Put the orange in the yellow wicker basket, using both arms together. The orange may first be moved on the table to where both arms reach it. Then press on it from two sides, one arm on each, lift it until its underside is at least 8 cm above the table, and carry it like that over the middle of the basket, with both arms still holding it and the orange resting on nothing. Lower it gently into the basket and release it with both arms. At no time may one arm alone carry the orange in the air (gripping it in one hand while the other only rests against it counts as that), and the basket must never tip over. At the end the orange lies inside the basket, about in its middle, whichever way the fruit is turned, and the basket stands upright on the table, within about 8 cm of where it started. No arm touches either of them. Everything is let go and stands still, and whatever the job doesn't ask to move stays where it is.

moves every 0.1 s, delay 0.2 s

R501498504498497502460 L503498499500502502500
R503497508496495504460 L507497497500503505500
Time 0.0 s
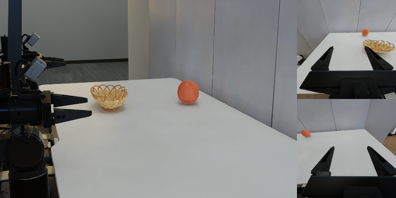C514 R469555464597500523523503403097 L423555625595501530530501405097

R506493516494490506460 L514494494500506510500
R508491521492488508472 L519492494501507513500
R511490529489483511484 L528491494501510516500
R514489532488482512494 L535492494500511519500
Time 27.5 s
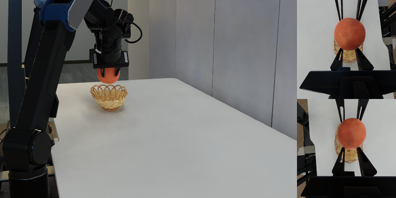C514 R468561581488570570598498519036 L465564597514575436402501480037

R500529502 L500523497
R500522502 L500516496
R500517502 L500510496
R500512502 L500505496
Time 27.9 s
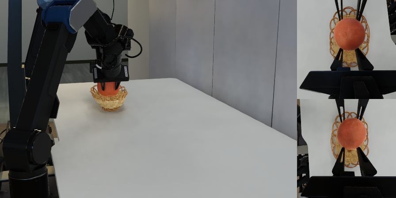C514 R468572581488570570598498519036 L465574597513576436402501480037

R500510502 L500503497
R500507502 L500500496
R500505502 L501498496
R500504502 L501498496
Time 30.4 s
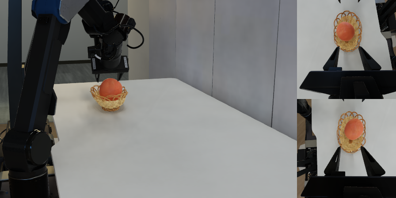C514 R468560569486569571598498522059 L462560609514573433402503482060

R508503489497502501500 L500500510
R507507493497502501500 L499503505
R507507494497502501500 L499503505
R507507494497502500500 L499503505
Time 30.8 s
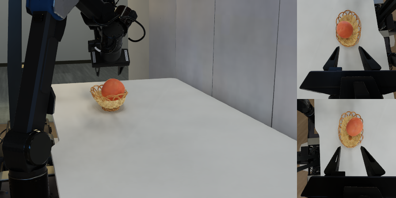C514 R469556565486569571598498522059 L461556613514572433402502481060

R507507494497502500500 L499503505
R507506494497502501500 L499503505
R506506494497502501500 L499503505
R507507493497503500500 L499503505
R507507493497502500500 L499502503
R506506494497502501500
R506506494497502501500
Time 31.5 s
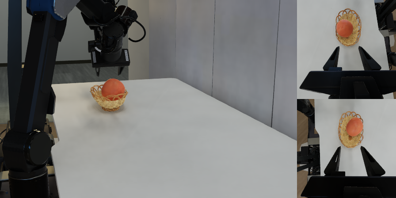C514 R469556565486569571598498522059 L461557614514573433402501481060

R507506494497503500500
R506507493497503500500
R506507494497502501500
R506507494497502501500
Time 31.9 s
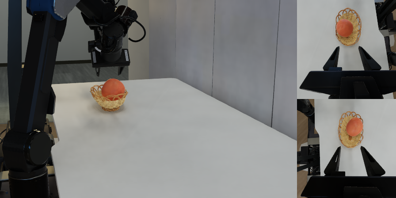C514 R469556565486569571598497522059 L461557615514573433402501481060

R506506494497502500500
R506506493497502500500
R506506494497502501500
R506507494497502501500
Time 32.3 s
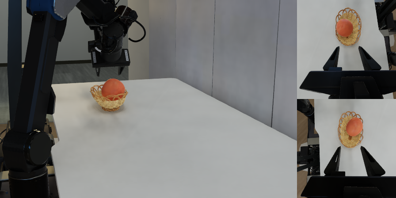C514 R469556565486569571598497522059 L461557615514573433402501481060

R506507493497502501500
R506506494497502500500
R507506494497502500500
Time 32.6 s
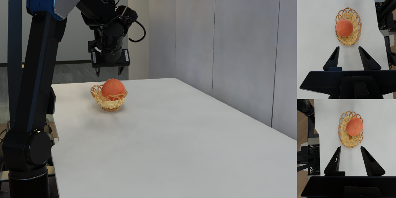C514 R469556565486569571598498522059 L461557615514573433402501481060

done
